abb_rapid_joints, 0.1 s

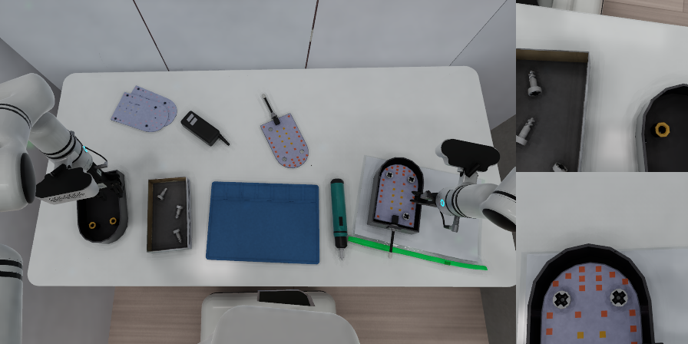R joints 39 60 -157 -91 66 43 62, 325 -359 64, 20 -5 -98, -21 -98 1, 3. L joints -75 -83 66 -27 157 70 14, 326 376 89, -21 -5 -98, -22 98 -1, 31. Camera 157 -2 852, 28 4 -96, 2 -100 -3
T_ROB_R: MoveAbsJ [39.4,60.0,-157.1,-90.9,66.0,42.8,61.5], vmax, fine, tool0;
T_ROB_R: g_MoveTo 3.2;
T_ROB_L: MoveAbsJ [-74.6,-83.2,65.7,-27.0,157.3,70.3,14.3], vmax, fine, tool0;
T_ROB_L: g_MoveTo 31.3;

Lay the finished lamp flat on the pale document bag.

T_ROB_R: MoveAbsJ [38.4,59.9,-157.1,-90.2,66.8,40.8,59.5], vmax, fine, tool0;
T_ROB_R: g_MoveTo 0.0;
T_ROB_L: g_MoveTo 31.5;
